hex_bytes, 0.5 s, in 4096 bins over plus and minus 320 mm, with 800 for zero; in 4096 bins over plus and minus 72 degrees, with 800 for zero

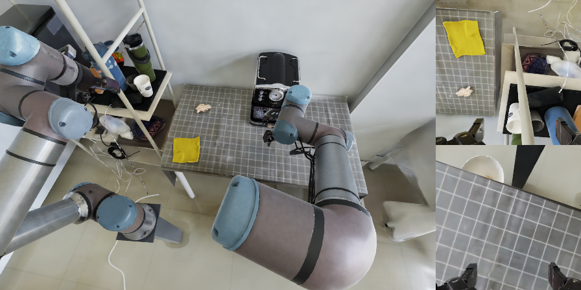R 247 789 452, 0 100 0, -99 0 -16, 87. L -412 496 514, 4 87 49, -100 0 8, 88. Camera 930, -3 87 49, 100 4 0

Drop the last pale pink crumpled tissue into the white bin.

5E8B017FC802801635000800800800800800800000
